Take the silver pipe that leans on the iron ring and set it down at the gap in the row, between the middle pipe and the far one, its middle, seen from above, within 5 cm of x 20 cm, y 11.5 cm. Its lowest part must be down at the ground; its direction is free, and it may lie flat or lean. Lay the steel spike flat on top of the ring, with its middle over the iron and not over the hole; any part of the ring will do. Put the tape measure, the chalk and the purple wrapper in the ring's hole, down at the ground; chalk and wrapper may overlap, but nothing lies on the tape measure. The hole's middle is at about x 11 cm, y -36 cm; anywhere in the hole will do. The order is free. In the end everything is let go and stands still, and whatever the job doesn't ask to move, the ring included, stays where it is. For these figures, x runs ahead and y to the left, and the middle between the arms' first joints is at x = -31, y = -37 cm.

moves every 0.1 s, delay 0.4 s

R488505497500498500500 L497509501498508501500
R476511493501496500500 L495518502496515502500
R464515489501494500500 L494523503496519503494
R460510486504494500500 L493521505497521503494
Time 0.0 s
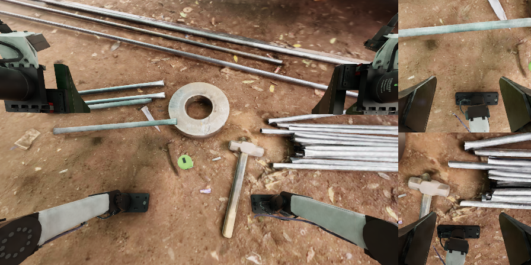C571 R588582298498588547600502500087 L414581296501590544600500497087

R461506487507496499500 L494518507499521503500
R475502492506499499500 L496512507500517502500
R475505493505499499500 L496513507500517502500
R473508494505499499500 L496515507499518502500
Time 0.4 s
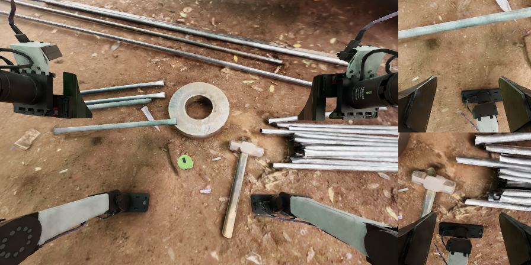C571 R578588296493590543600503509087 L412587296504592538599502485082

R464512489505497500500 L495519506498519502500
R475505492505499500500 L496515505499515501500
R476504493506500500500 L496514505499516501493
R473506494506500500500 L496514505500517502493
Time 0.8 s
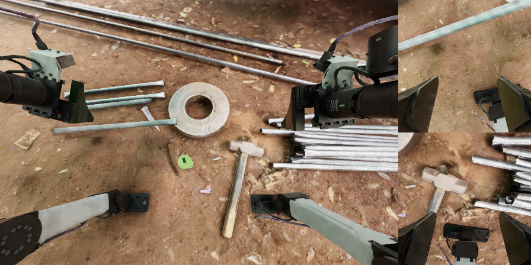C571 R568592293491589544599503516087 L410591297507593536595505470082

R465511490505498500500 L495518505499519502495
R476506493505500501500 L497515504499515501500
R476505495506501501500 L496515504499515502500
R474506494506500501500 L496515504499517502500
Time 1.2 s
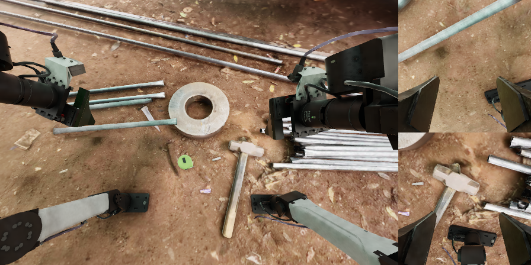C571 R557596289488589545597502523087 L409596297509594533590506457075

R465509490506497501500 L495519504499519503500
R475506494505500501500 L496515503499515502500
R475506496505500502500 L496515504499515502493
R472508496505500501500 L495515504500516502493
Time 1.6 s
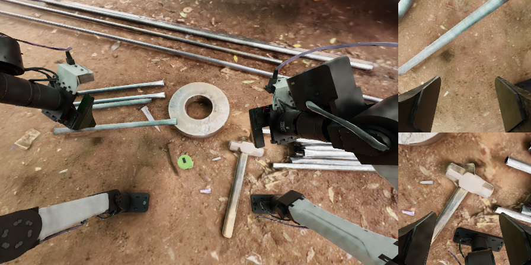C571 R547601286485588545596501529087 L407601298510595529583508444075

R465514493504497501500 L495519504499518502500
R473512496503499500500 L496516502499515501500
R473513498503500500500 L496515504500516502500
R470513497504499500500 L496516504500517502500
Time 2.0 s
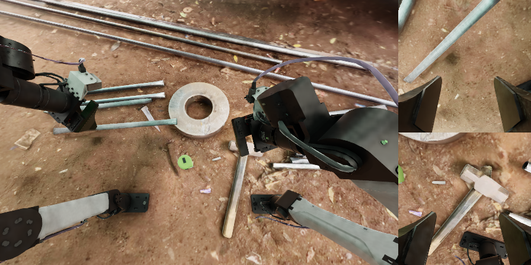C571 R537604283481587546594502535087 L405605299511596527574510433069

R463516494504497500500 L496519503500518503500
R473513496503499500500 L497515502500515502500
R473513497504500501500 L496515503500515502493
R470513497504499501500 L495515504500516503493
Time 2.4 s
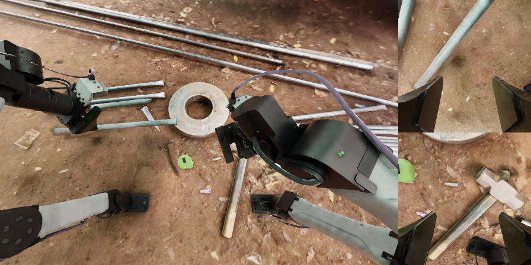C571 R527608280478586546591502540087 L404610300511596524563512423068

R462516493504497500500 L494519503500518503500
R471514496503498500500 L496516502499514502500
R471512497503498501500 L495516503500515503500
R468510497504498502500 L496516504500516503500
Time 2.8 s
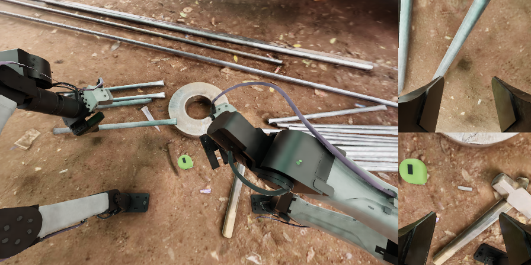C571 R517613277475585546589502546087 L403614301511597523551514415062

R461514494504496501500 L495520503500518504500
R468510495504497501500 L496515502500514503500
R467508498504498503500 L495516502500515503494
R464506500505498504500 L495517503501516504494
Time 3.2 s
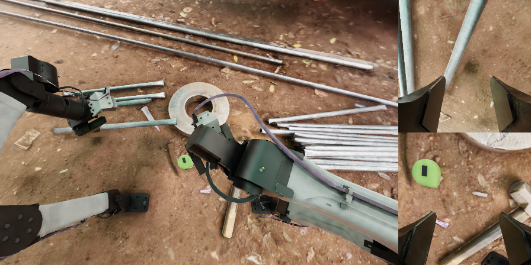C571 R507618274473585544586501551087 L402619302511597521538516409062

R458511498505496504500 L495520503500518504500
R466509499505497503500 L496516502500514504500
R473512502504497504500 L495515504500511503500
R477511505505498504500 L495515503500508502500
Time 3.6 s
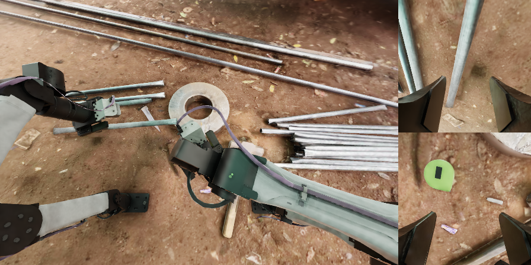C571 R498625271471586543583500556087 L401624303511597521525518405057

R478515505505497503500 L495517503499506502500
R485517503504497501500 L496514501499504501500
R491518502503497499500 L496511500499503501500
R494516502503498499500 L497509499
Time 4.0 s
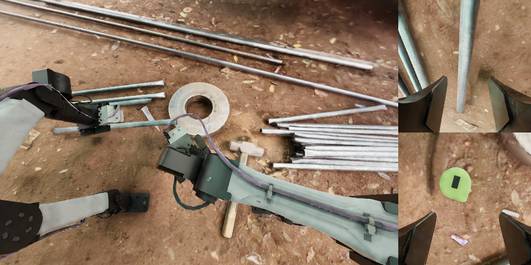C571 R489630270467584543581502559087 L400628304511597521513520403057

R494515502 L497509498
R496515501 L497510498
R497512501 L497509497497501500500
R497511501 L497509497497501500500
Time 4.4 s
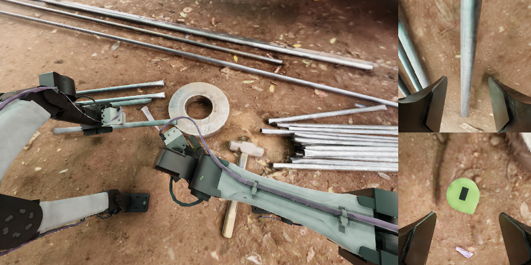C571 R485634271465583543579502561087 L400631306510597522510521403057

R498512501 L497508496
R498514501 L497508496
R499513500 L498508495
R500509500 L498507495
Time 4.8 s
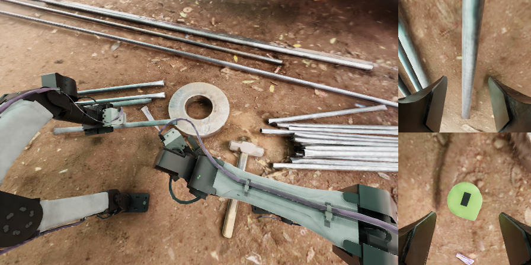C571 R484637272464583543579502561087 L400632306510597522510521403057

R501506500 L498506495
R501505500 L498506495
R502505499 L498506495
R502505499 L498506494497501500500
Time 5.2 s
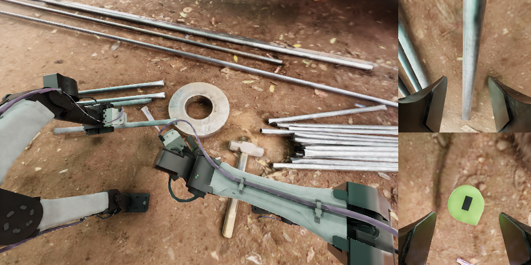C571 R483640272464583543579502561087 L400633307510597522510521403057

R502505499 L498505494497501500500
R502505499 L498505494497501500500
R502505499 L498505494497501500500
R502505499 L498505494497501500500
R502505499 L498505494497501500500
R502505500 L498505494497501500500
R502504500 L498505494497501500500
R501502501 L498504495
L499503495
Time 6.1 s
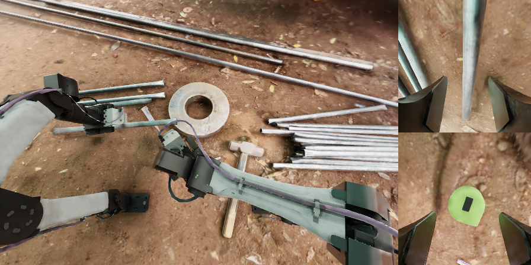C571 R483640272464582544579502562087 L400633307510597522510521403057

L499502497
L500501497
L500501497
L500501498
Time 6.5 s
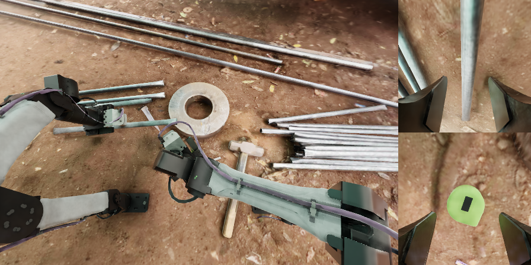C571 R484641272465583544579501562087 L399634306510597521509520402057

L500501498
L500501498
L500501498
L500501498
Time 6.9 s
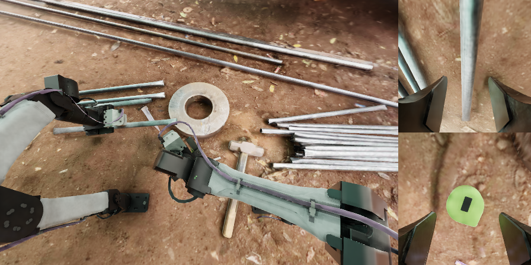C571 R484641272465583544579500562087 L399634306510597521509520402057

L500501498
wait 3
R498507500 L501506500
R495515500 L502513502
R496522500 L503518505
R498526499 L503518508
R500522500 L503514511503500501500
R498517500 L503510512504500501500
R497512501 L503507512504500501500
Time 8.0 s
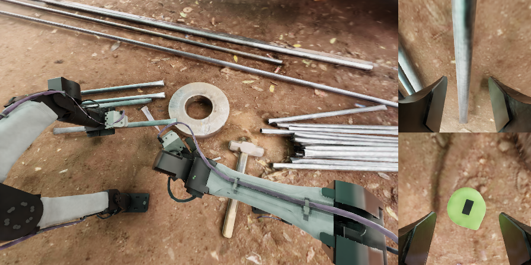C571 R482645272465583544578500562087 L399638304511598517509516402057

R497510501 L504506511503500501500
R499507500 L505504510
R500506500 L505503508
R501504500500501501486 L504501507503500500477
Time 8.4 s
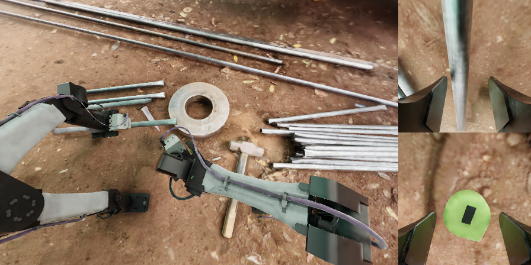C571 R483651272466583544578499562087 L399643305511598517509516402057

R501504500500501500486 L504501506502499500477
R502504500500501500463 L504500505502499500460
R502503499499501500471 L504500505502499500465
R502503499499501500483 L504500504502499499477
